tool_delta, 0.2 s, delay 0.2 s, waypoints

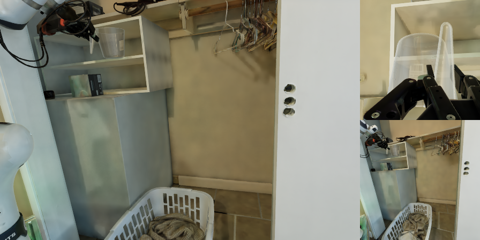R -367 -200 857, 37 52 77, -90 -2 44, 26. Camera 60, -2 22 98, 100 7 0

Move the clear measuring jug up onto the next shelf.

R456508495500503497475
